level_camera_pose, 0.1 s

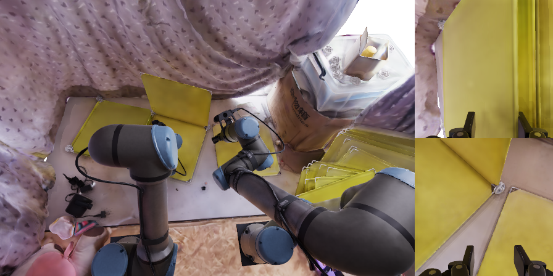R 108 883 421, -19 92 35, 88 0 48, 46. L -330 1009 463, -73 59 33, 57 80 -17, 45. Camera 1098, 5 91 42, 100 -5 0
R527721355481592535588500548046 L418752366427559533557580483045

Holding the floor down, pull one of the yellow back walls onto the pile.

L420753365433567532565573481046
